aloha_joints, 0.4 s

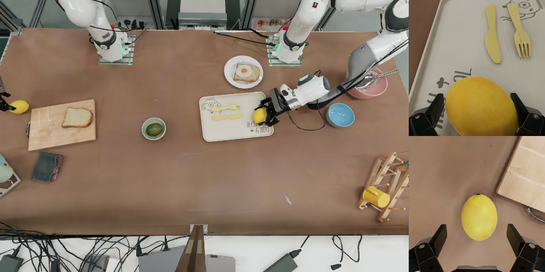R joints -87 33 39 -113 -26 131 -156, 369 -975 74, -7 7 -100, 85 53 -2, 88. L joints 65 64 -51 -145 68 180 47, 431 305 27, 15 -72 -68, -99 -12 -10, 88. Camera 884 8 1035, -33 1 -95, 0 100 1
[1.141, 1.123, -0.885, -2.525, 1.188, 3.142, 0.817, 0.99, -1.527, 0.579, 0.686, -1.973, -0.459, 2.284, -2.717, 1.00]

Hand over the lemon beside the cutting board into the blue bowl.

[1.276, 1.137, -0.979, -2.572, 1.158, 3.060, 0.879, 1.00, -1.544, 0.690, 0.689, -1.962, -0.546, 2.338, -2.673, 1.00]
